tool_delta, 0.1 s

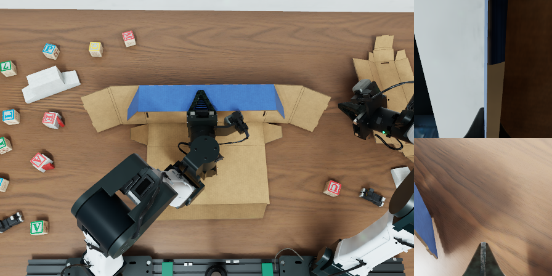R 369 806 358, -59 58 57, 71 2 71, 0. L 4 741 356, -4 4 100, 0 100 -4, 2. Camera 903, 2 95 32, 100 -2 0

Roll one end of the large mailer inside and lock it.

R498481487501503497500 L499501478500502501498
